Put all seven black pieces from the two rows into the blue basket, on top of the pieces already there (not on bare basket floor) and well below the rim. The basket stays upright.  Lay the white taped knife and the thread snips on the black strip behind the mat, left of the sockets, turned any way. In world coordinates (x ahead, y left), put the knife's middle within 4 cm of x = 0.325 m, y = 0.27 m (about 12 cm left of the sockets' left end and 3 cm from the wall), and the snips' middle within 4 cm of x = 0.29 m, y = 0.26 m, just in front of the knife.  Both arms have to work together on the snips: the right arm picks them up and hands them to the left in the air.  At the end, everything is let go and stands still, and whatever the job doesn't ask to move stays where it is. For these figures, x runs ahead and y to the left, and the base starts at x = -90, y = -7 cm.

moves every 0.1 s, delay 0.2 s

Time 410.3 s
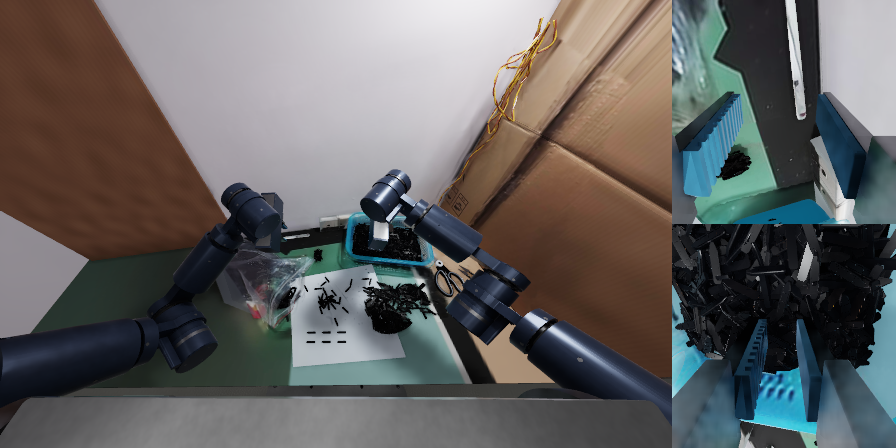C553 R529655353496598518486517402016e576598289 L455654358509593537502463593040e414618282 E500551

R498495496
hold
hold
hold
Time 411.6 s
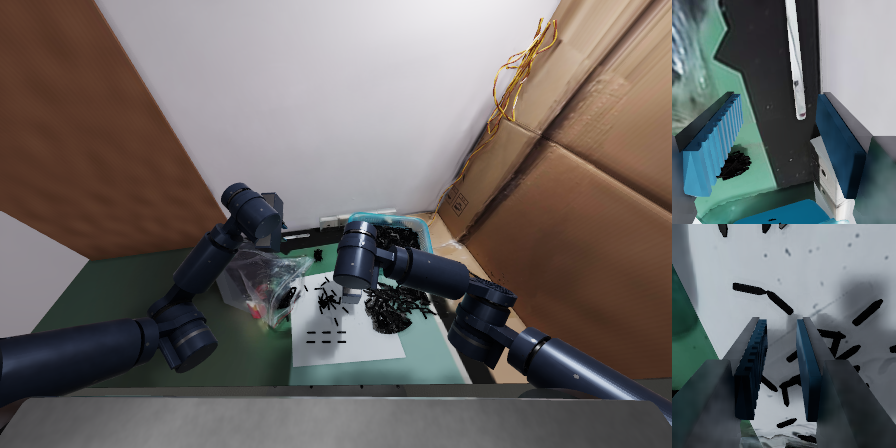C553 R507665311498600508492508401016e571605282 L455654358509593537502463593040e414618282 E500551

R496514455496497499500e497507491
R499505483e500503497
R501501497
hold
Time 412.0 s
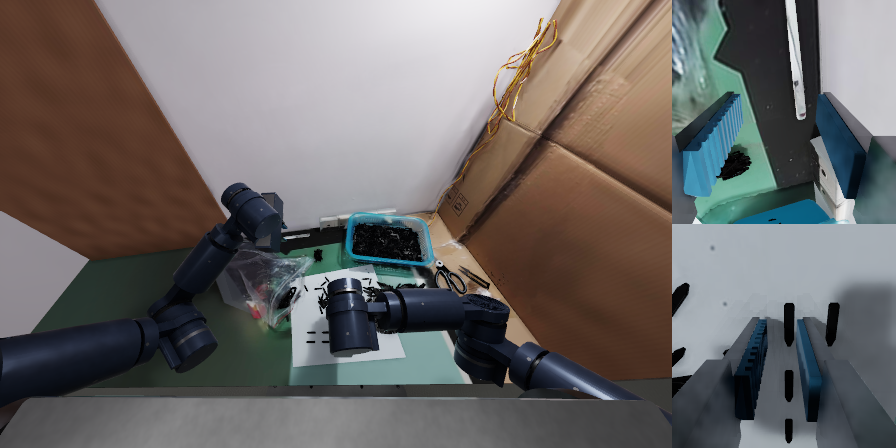C553 R502673285500600501497501400016e569610276 L455654358509593537502463593040e414618282 E500551

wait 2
R500504499
R501509497
R501507498
R500505500
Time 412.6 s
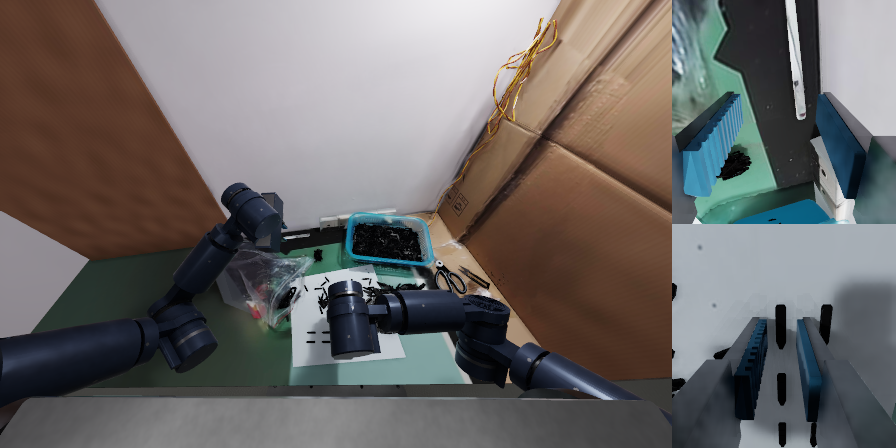C553 R502675284500600501498501400016e570610276 L455654358509593537502463593040e414618282 E500551

R500502500
hold
R500500501500500500484
R500500501500500500484
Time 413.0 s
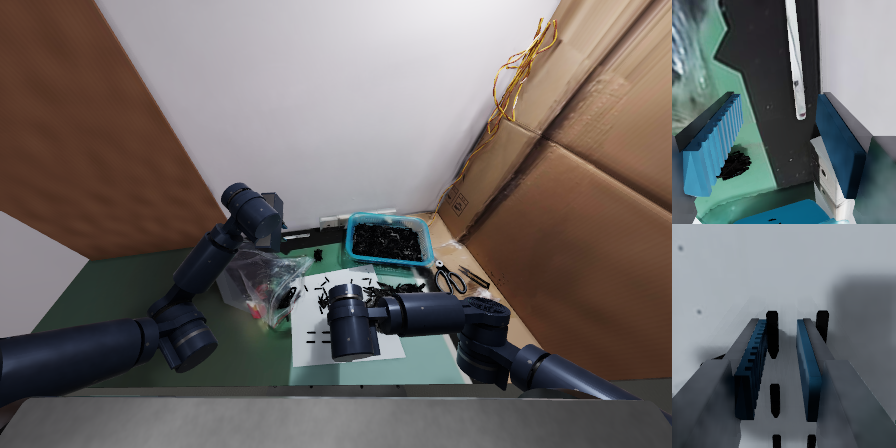C553 R502677283500600500497500400016e570611275 L455654358509593537502463593040e414618282 E500551

hold
hold
hold
R505484514501501500496
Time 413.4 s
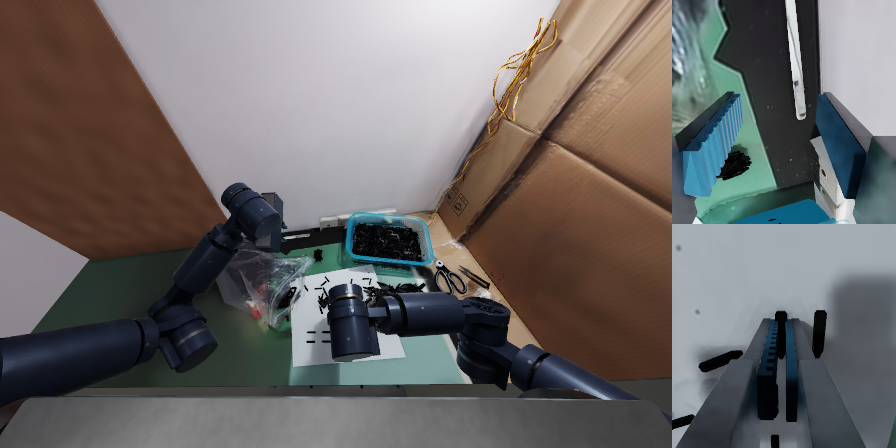C553 R502677283500600500497500400005e571611276 L455654358509593537502463593040e414618282 E500551

R510468528503502501496
R512467536504502501496
R514472540504502501496e513482521
R515473541504503501496e514483520
R515473542504503501496
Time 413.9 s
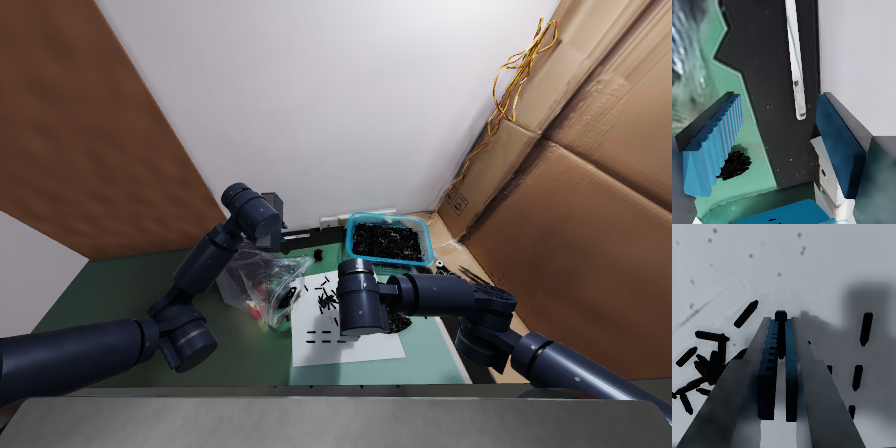C553 R507665296499600505494505400004e574606282 L455654358509593537502463593040e414618282 E500551

R515473542503502502496
R515472542504502502496
R515473541504503501496e505489509
R515473541504503501496e502490506
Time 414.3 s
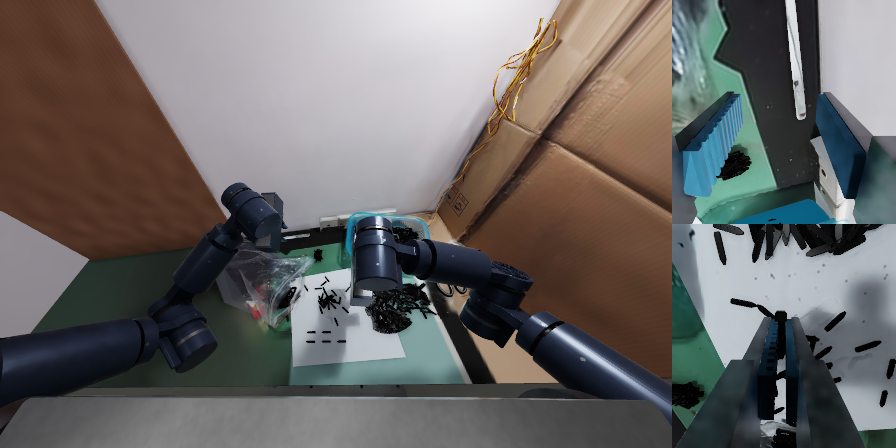C553 R514654314497599510490510401005e579599289 L455654358509593537502463593040e414618282 E500551

R508485523
R502496505
hold
hold
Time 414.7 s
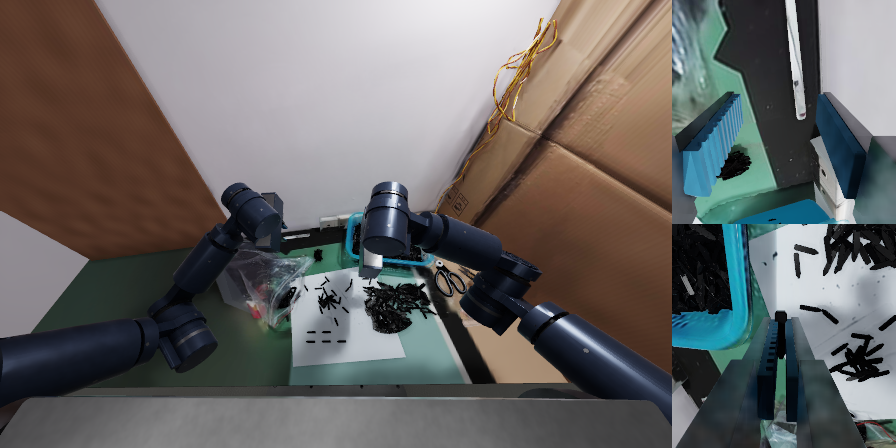C553 R519645327496599515487514402005e581595292 L455654358509593537502463593040e414618282 E500551

hold
R499501506e499500500
R497506520501502503496e498504497
R498513536502504505496e498509494
R504521546503504505496e497512493
R512528549505504503496e497513491
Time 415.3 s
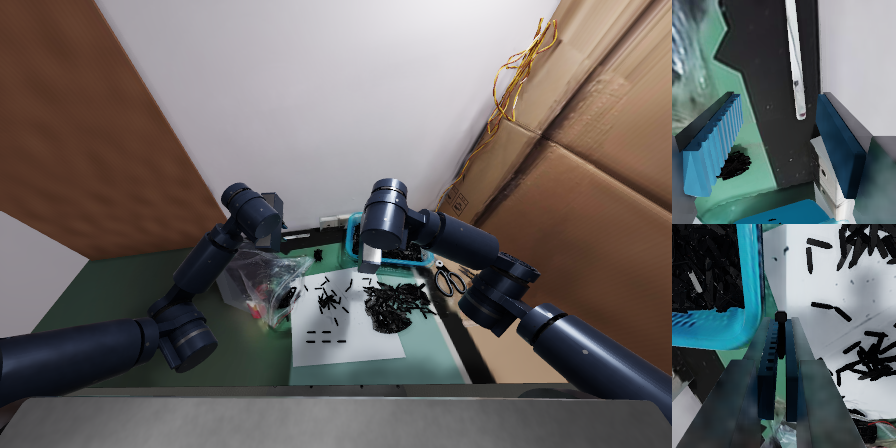C553 R519647333494599516485515402004e581597291 L455654358509593537502463593040e414618282 E500551

R521534546504503500496e496513490
R525536537503501498496e495512491
R523532525502501497496e497510492
R515521513e498506495
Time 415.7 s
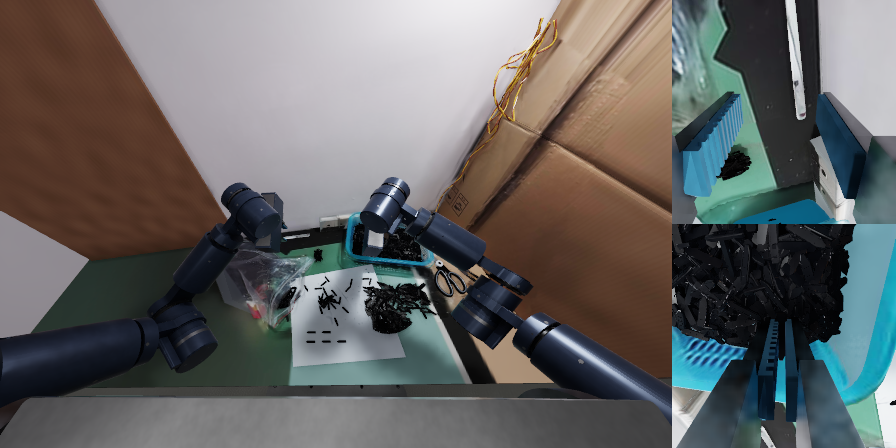C553 R526660353492597522481520404004e579602288 L455654358509593537502463593040e414618282 E500551

R505507504e500503498
hold
hold
hold
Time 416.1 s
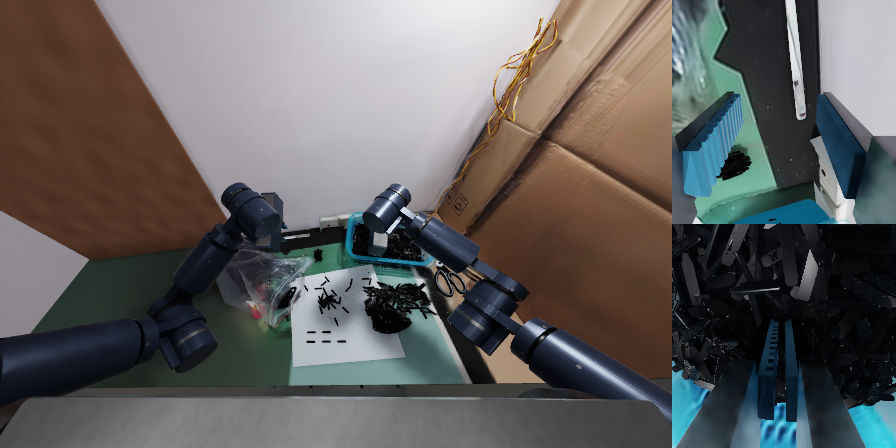C553 R531667358495597523480522404004e578604286 L455654358509593537502463593040e414618282 E500551

hold
R500500500500500500514
R500500500501500500512
R500500500501500500505
hold
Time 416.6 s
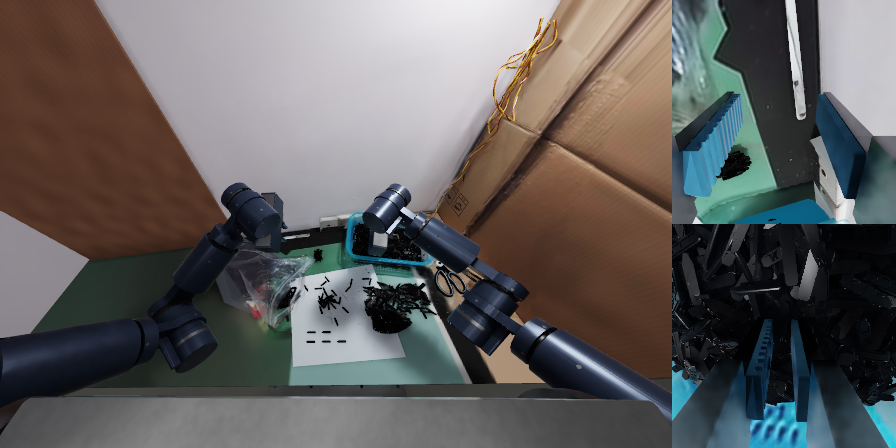C553 R531667358495597523481522404014e578604286 L455654358509593537502463593040e414618282 E500551

hold
hold
R496480487497498499500
R491460474494496498500
R488457467494496498500
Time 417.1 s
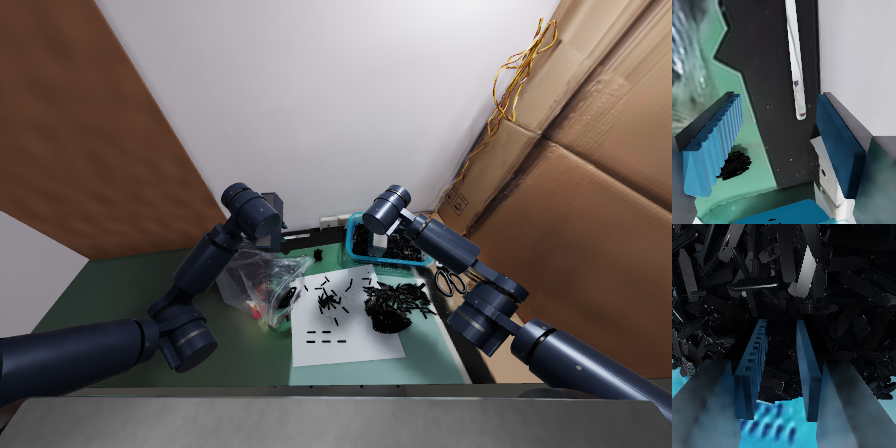C553 R531666356495597523482522404016e578604286 L455654358509593537502463593040e414618282 E500551

R488460463494496498500
R493479479497497499500
R497495496
hold
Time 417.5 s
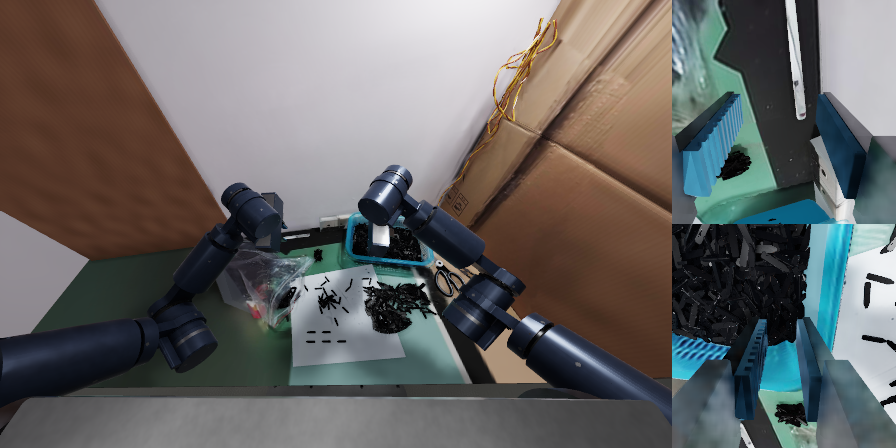C553 R526649344497599515488514402016e575600287 L455654358509593537502463593040e414618282 E500551

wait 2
R497502495e499501499
R486508483e498505496
R474516465e497509491
R466524446499498499500e496513488
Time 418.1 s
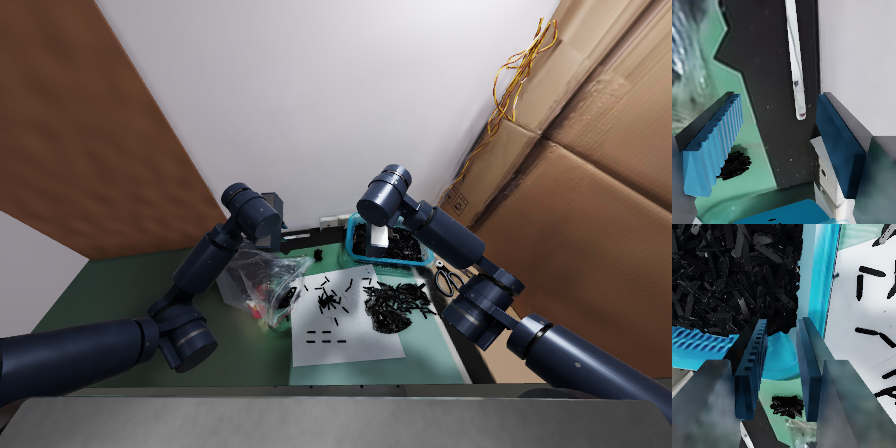C553 R524649341497599515488514402016e574601287 L455654358509593537502463593040e414618282 E500551

R463532427497497499500e494515484
R467536412494496499500e494517482
R475536405493495498500e494516482
R485532408492494497500e494514483
